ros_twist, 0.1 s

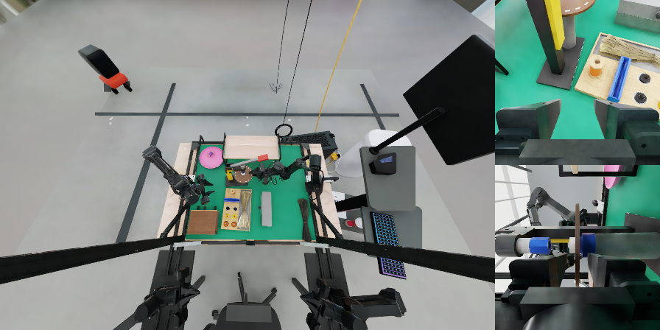R 54 2 137, -10 100 0, 0 0 -100, 27. L -50 249 131, 24 -67 -71, -94 -33 -1, 41. Camera -281 18 1024, 41 0 -91, 1 -100 0

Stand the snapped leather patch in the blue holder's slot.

right_twist: {linear: {x: -0.001, y: 0.003, z: -0.005}, angular: {x: -0.03, y: 0.01, z: 0.03}}
right_gripper: {position: 0.026}
left_twist: {linear: {x: 0.000, y: 0.000, z: 0.000}, angular: {x: 0.00, y: 0.00, z: 0.00}}
left_gripper: {position: 0.042}
